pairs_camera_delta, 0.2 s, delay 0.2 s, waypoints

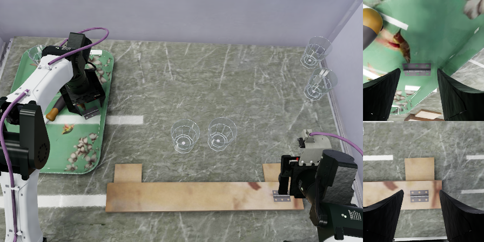R 292 145 781, 0 -29 96, 100 -1 0, 61. L -290 -45 936, -13 29 95, 88 -40 24, 62. Camera 856, 6 -45 -89

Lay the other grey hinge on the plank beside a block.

R: position x=+0 y=+1 z=+0 rotation rx=-0.3 ry=-0.2 rz=-0.3 grip=+1 | L: position x=-3 y=+10 z=+7 rotation rx=-1.3 ry=-0.7 rz=-0.9 grip=+1
